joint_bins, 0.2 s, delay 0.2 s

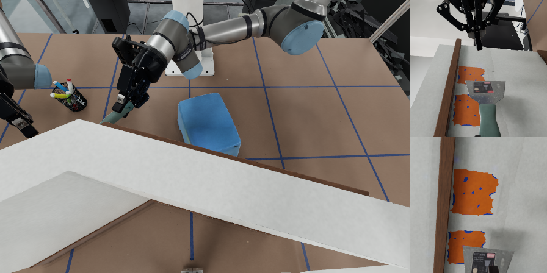R joints 57 -80 92 4 99 119, 618 -345 351, 70 66 -27, -13 -24 -96, 0. L joints -19 -151 -68 -162 -43 61, 560 -164 341, 89 -44 -12, -13 0 -99, 26. Camera 803 9 703, -41 7 -91, 6 100 5

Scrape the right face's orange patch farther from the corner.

128 128 128 128 128 128 0 128 125 131 126 130 132 1
